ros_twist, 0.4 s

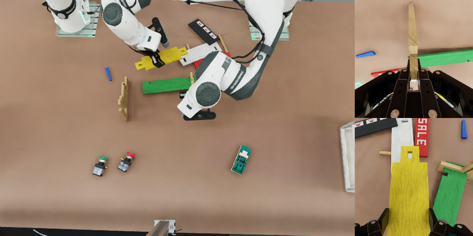R 288 -47 134, -18 35 -92, 93 37 -4, 66. L 459 104 120, -43 -3 -90, 5 -100 1, 11. Camera 891 38 1033, -34 -1 -94, -1 100 0

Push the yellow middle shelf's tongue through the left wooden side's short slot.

right_twist: {linear: {x: 0.115, y: -0.006, z: 0.000}, angular: {x: 0.07, y: -0.01, z: -0.46}}
right_gripper: {position: 0.025}
left_twist: {linear: {x: 0.000, y: 0.000, z: 0.000}, angular: {x: 0.00, y: 0.00, z: 0.00}}
left_gripper: {position: 0.000}
